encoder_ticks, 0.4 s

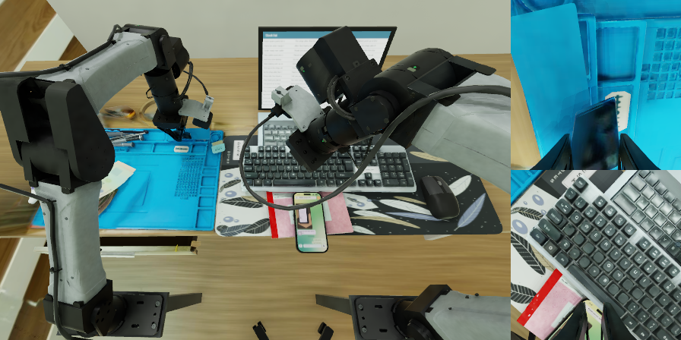R joints 36 90 80 -56 -4 -8, 294 -75 179, 29 28 -92, 70 -72 0, 12. L joints -11 137 121 -81 -1 81, 428 219 50, -12 3 -99, -99 3 13, 32. Camera 55 0 564, 45 2 -89, 1 -100 -1
2454,3075,2957,1409,2008,1960,12,1926,3612,3430,1123,2041,2967,32

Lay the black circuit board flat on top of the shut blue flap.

2454,3075,2957,1410,2008,1960,12,1927,3602,3424,1188,2050,2967,25
